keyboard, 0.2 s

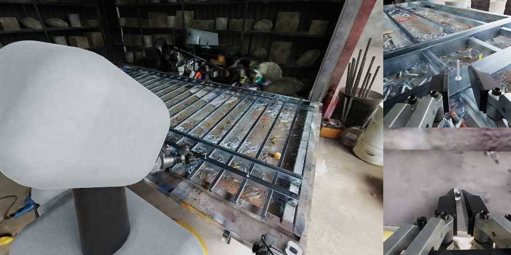R 306 795 370, 37 63 68, 87 0 -49, 11. L 59 695 789, 87 24 42, 43 -1 -90, 22. Camera 807, 0 54 84, 100 0 0

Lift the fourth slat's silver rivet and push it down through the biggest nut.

R> r2 w1 x7 L> x2
